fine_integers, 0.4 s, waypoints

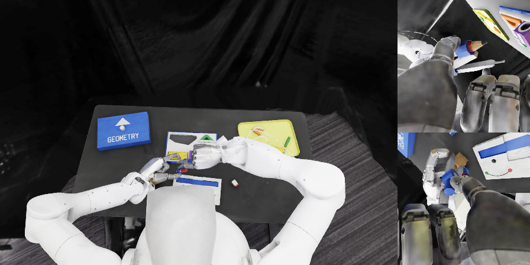R 399 8 200, 30 58 -75, 19 -81 -55, 13, tips -41 -86 195, -40 -105 195, -22 -77 99, -3 -78 93, 16 -85 82. L 394 62 123, 6 -91 -42, 100 5 3, 62, tips -56 58 200, -57 132 199, -28 75 100, -8 77 94, 9 86 86. Camera 78 -28 1154, 43 -1 -90, -1 -100 0
39905,781,19952,-24779,-1130,-4600,1326,-4090,-8579,19455,-4045,-10503,19481,-2230,-7712,9867,-268,-7807,9300,1593,-8499,8247,39396,6191,12253,14832,15305,-9098,6168,-5561,5845,20025,-5717,13177,19931,-2757,7487,9992,-788,7693,9400,940,8590,8620

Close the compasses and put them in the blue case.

39911,779,19949,-24772,-1142,-4601,0,-4091,-8577,19456,-4045,-10503,19480,-2234,-7718,9860,-269,-7809,9297,1592,-8500,8246,39942,6259,12293,15386,14582,-8737,5299,-5381,6233,19988,-5505,12652,19917,-2758,7488,9991,-778,7676,9419,935,8599,8612
